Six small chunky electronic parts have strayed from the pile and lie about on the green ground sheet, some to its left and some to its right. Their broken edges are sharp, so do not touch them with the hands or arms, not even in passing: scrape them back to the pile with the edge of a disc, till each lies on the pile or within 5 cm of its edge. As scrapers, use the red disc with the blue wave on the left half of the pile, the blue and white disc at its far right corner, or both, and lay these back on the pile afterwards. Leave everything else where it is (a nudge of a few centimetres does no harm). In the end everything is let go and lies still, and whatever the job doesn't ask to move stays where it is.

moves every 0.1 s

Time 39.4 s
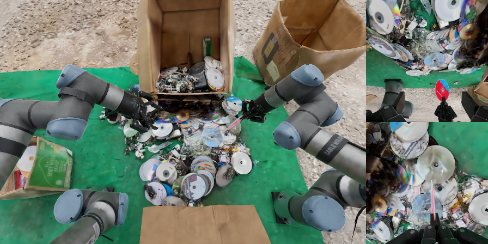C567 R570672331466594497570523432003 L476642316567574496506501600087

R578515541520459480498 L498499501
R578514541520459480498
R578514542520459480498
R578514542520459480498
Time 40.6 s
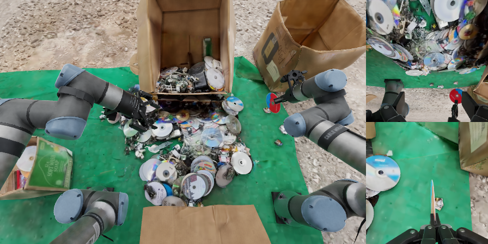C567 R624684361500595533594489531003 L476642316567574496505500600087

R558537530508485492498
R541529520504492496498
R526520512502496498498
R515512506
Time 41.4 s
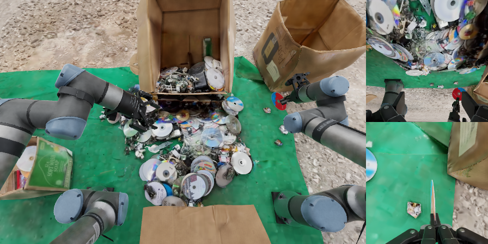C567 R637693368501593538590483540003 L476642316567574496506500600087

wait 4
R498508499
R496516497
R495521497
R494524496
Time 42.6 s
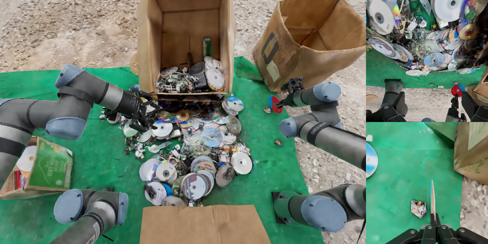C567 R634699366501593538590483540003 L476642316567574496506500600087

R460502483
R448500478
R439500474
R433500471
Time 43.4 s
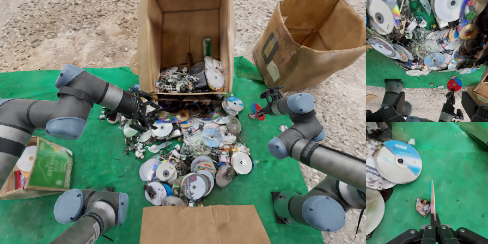C567 R605700353501593537590483540003 L476642316567574496506500600087

R433499470
R439499473
R460485482
R479470490499501499498
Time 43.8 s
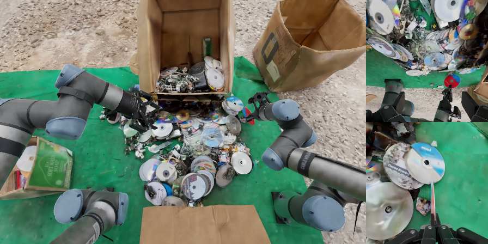C567 R591699347501593537590483540003 L476642316567574496506500600087

R511463494496504498498
R536460495494507498498
R562470492490511497498
R580480488488514497498
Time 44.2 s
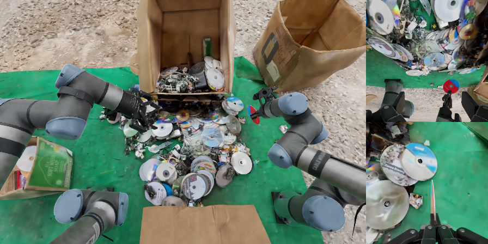C567 R596691345504594534591483537003 L476642316567574496506500600087

R592489485486517497498
R598494483485518496498
R601497482484518496498
R602498482484519496498
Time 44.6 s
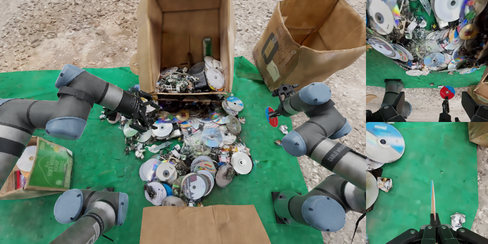C567 R621689342512597520596483524003 L476642316567574496506500600087

R601501482484518496498
R600504482485517497498
R586509485489512498498
R572513488492508499498
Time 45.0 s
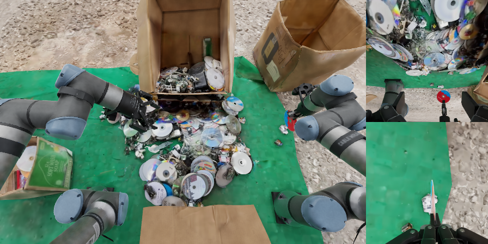C567 R644690338517598506598483513003 L476642316567574496506500600087

R549512492496505499498
R530509495498502499498
R516505498
R508503498
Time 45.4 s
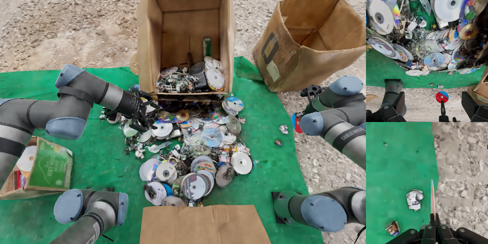C567 R654692336517598503598482511003 L476642316567574496506500600087

R504502499
R502501500
hold
hold
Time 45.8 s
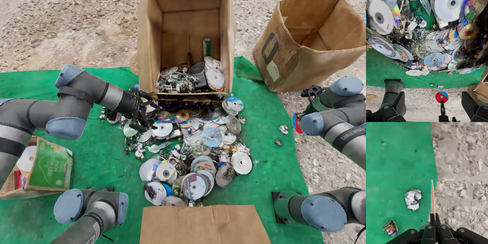C567 R654692336518598503598482511003 L476642316567574496506500600087

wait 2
R498508500500501501498
R497516499
R496521499
R496523498499501501498
R493518498
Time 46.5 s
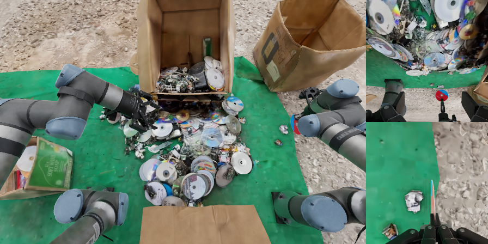C567 R654697336517598502598483510003 L476642316567574496506500600087

R490512498
R480507497
R471504497
R454502495
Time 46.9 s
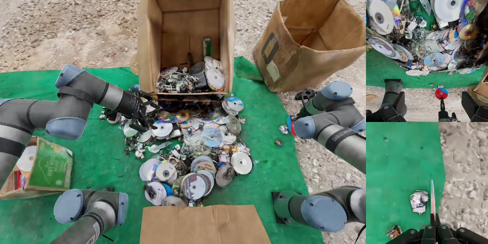C567 R651699336517599502598483510003 L476642316567574496506500600087

R441500494
R429500492
R422500492
R419500491
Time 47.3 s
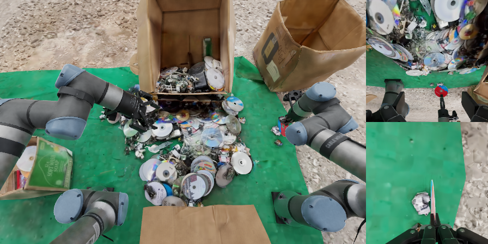C567 R634699334517599502598483510003 L476642316567574496506500600087

R417500491
R416499490
R416499491
R415499491
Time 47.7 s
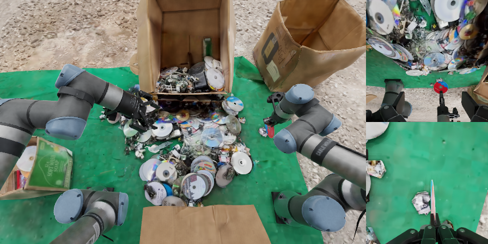C567 R617699332517599502598483510003 L476642316567574496506500600087

R415499491
R422499491
R429499492
R454482494
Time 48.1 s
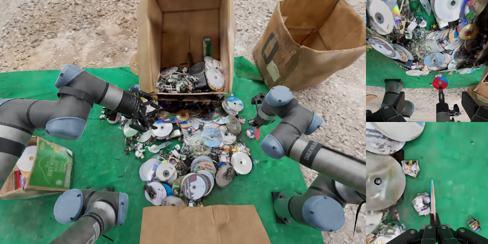C567 R598699330517599502598483510003 L476642316567574496506500600087

R477464496
R516461491500498500498
R549463485500496500498
R577474477500494500498
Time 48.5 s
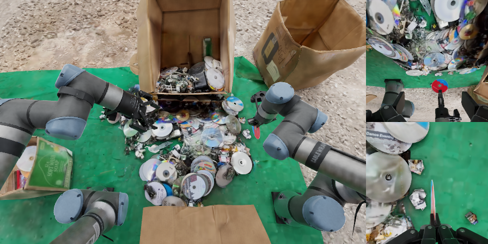C567 R597691328517599502598483511003 L476642316567574496506500600087

R597485472500493500498
R606495468500493500498
R611501466500493500498
R598509469500494500498
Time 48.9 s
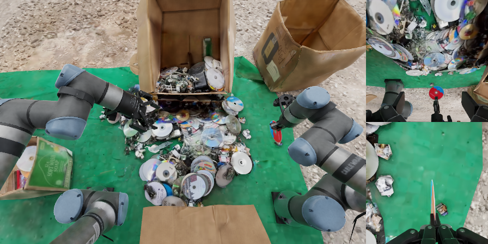C567 R618689323517599503597483516003 L476642316567574496506500600087

R585515473500496500498
R558514481
R536510488
R520506493
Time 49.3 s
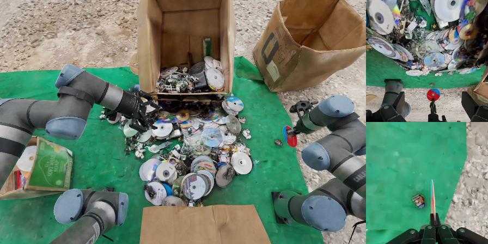C567 R637692317517599503597483520003 L476642316567574496506500600087

R509503496
R504501498
R502500499
hold
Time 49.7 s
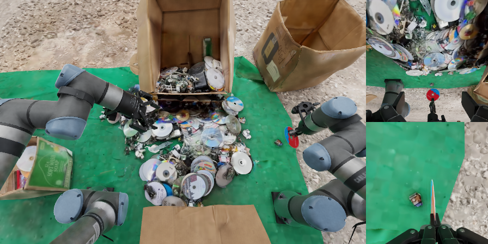C567 R639692316517599503597483520003 L476642316567574496506500600087

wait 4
R499508499
R498517498
R497522497
R497524496
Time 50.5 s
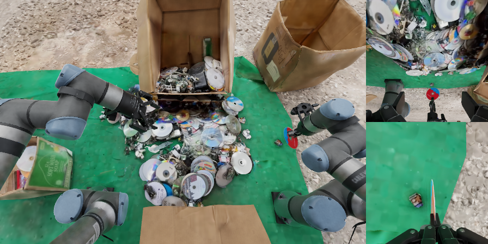C567 R639694316517599504597483520003 L476642316567574496506500600087

R494518496
R491512496
R481507495
R471504494
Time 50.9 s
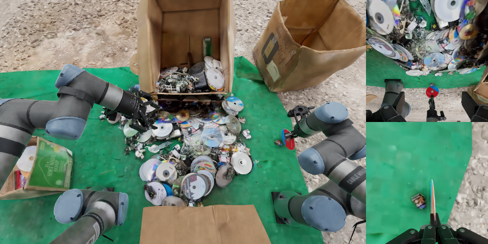C567 R637699315517599504597483520003 L476642316567574496506500600087

R453502490
R439501487
R427501484
R420501483
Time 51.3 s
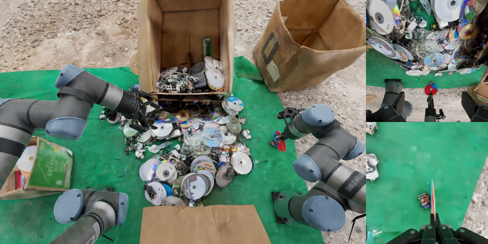C567 R626699313517599504597483520003 L476642316567574496506500600087

R417501482
R415500482
R421500483
R428500484
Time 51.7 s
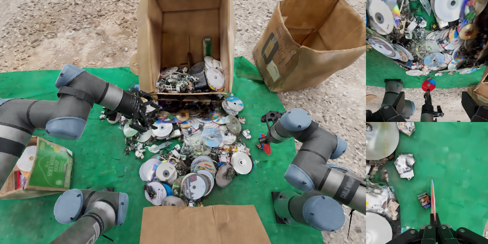C567 R607699309517599504597483520003 L476642316567574496506500600087

R450484488499502504498
R470468493499505509498
R481451501499509516498
R485437509499513522498
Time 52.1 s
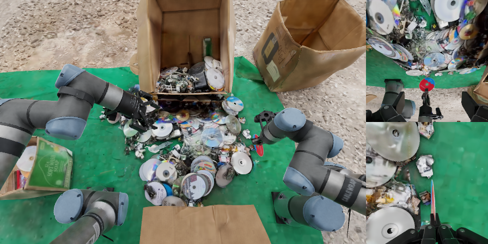C567 R595693306510599502598489516003 L476642316567574496506500600087

R470438522498516527498
R454441534498518530498
R448453537498517528498
R447462537498515525498
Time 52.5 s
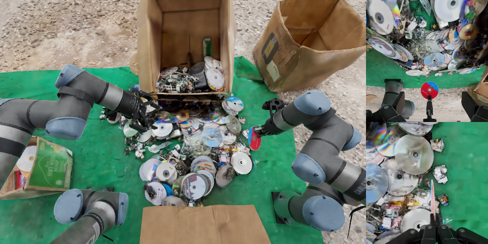C567 R587681311490600501599509504003 L476642316567574496506500600087

R461475528499511517498
R474484518499507511498
R486491511500504506498
R493496505500502503498
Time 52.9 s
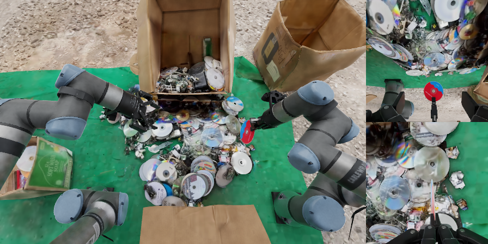C567 R579675317477597501597523496003 L476642316567574496506500600087

R496498503
R498499502
hold
hold
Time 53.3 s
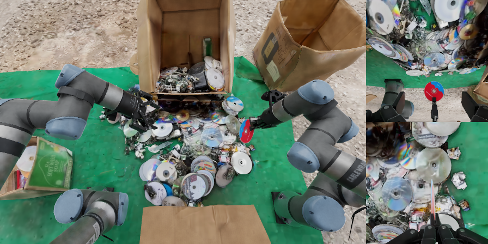C567 R578674318475597501597525495003 L476642316567574496506500600087

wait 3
R493504500500500505498
R486508500499500511498
R474515501498500520498
R465521501498500527498
R457524502497500532498
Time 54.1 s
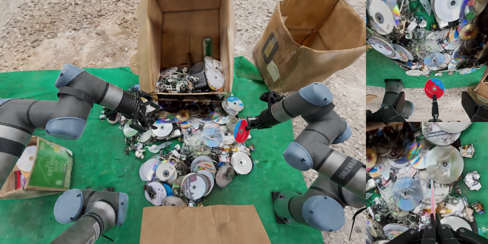C567 R573676319465594500594535494003 L476642316567574496506500600087

R453526502497501536498
R452526502497501537498
R451526501497501538498
R452527501497501537498
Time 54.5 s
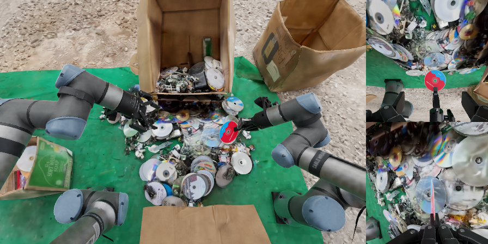C567 R561683320439579499579561492003 L476642316567574496506500600087

R453528500497500537498
R460532499497500530498
R467536498498500523498
R476536497499500514498
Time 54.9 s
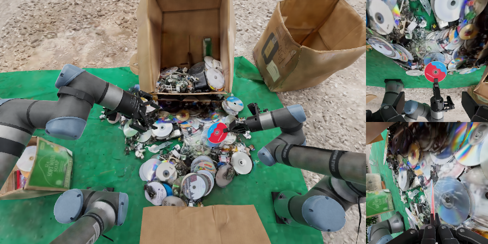C567 R550690321419559498559580490003 L476642316567574496506500600087

R482535496499500508498
R488526496499500504498
R493517497
R496510498
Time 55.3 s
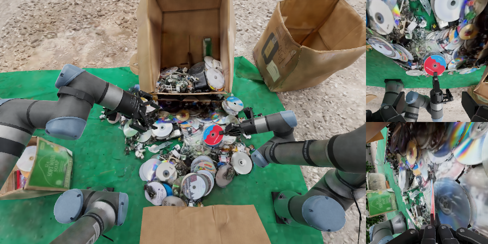C567 R546697320415553497553584489003 L476642316567574496506500600087

R498505498
R499502499
hold
hold
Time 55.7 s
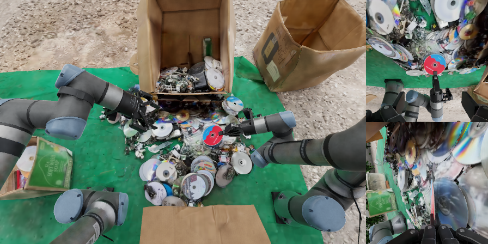C567 R546698320415553497553584489003 L476642316567574496506500600087

R500501499500499500517
R501501499500500500517
R501501500500500500535
R502502500500500500535
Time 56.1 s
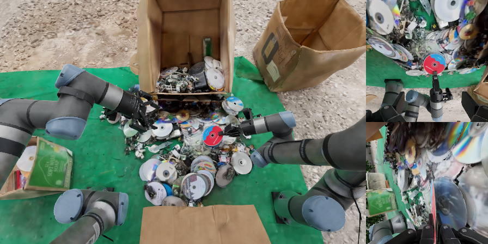C567 R545699320415553497553584489013 L476642316567574496506500600087

R502502500500500500540
R503502500500500500535
R509502501501500500535
R515501501501500500523
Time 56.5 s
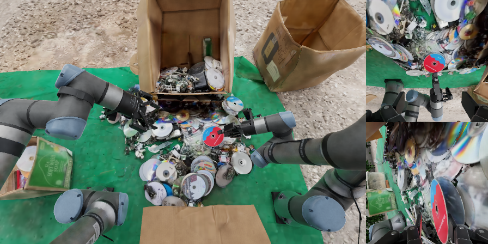C567 R546699320415553497553584489046 L476642316567574496506500600087

R523500501500500500519
R530500501500500499510
R538482501500500500512
R545466502500500500509
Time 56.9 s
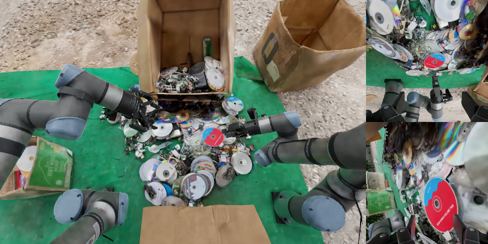C567 R551699320415553497553584489061 L476642316567574496506500600087

R550444502500500500521
R553428501500501500521
R549428500500501500524
R543432500500501500519
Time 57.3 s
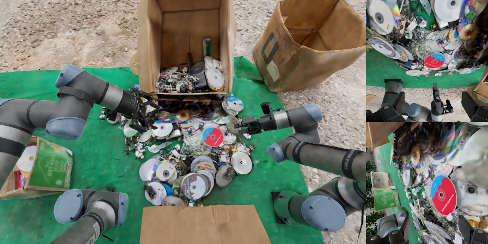C567 R564684321415553497553584489078 L476642316567574496506500600087

R531451500500500500513
R520468500501500500506
R511482500
R506490500
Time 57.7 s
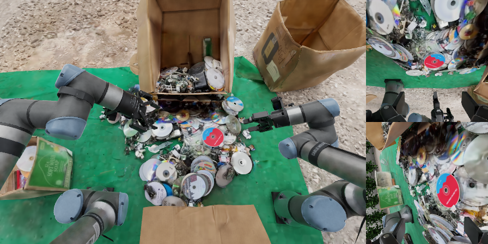C567 R570675321415553497553584489088 L476642316567574496506500600087

R503495500
R502497500
R501498500
hold
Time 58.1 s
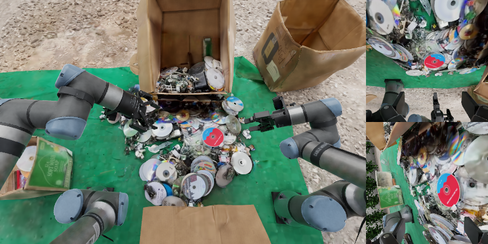C567 R570673320415553497553584490088 L476642316567574496506500600087

hold
hold
hold
hold
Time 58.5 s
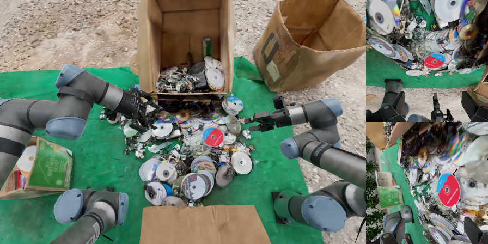C567 R570673321415553497553584490088 L476642316567574496506500600087

hold
hold
hold
hold
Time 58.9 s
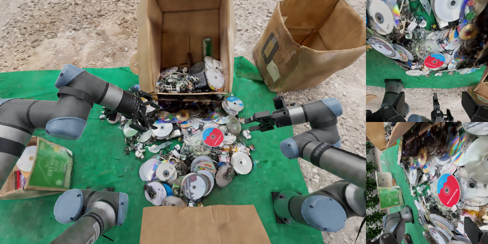C567 R570673321415553497553584490088 L476642316567574496506500600087

hold
hold
hold
hold
